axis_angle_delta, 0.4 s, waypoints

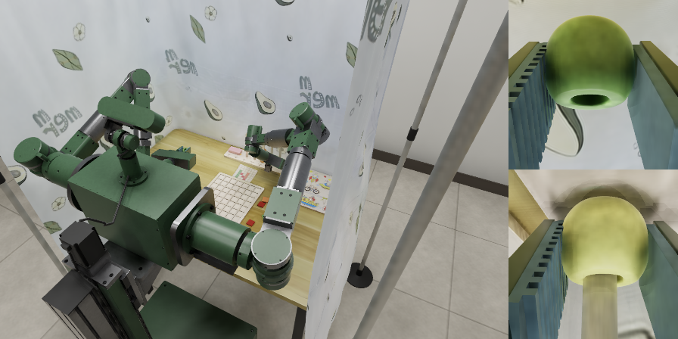R 652 -114 35, 69 -12 -71, 16 99 0, 26. L 453 229 124, 91 25 -34, -26 97 1, 26. Camera -395 -529 997, 66 34 -67, 46 -89 0

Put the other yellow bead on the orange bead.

right position: 0.0 0.8 14.2; rotation: -0.04 -0.28 0.96 1.7; gripper: 1.5
left position: 0.0 0.0 0.0; rotation: 0.91 0.00 0.42 0.1; gripper: 1.4
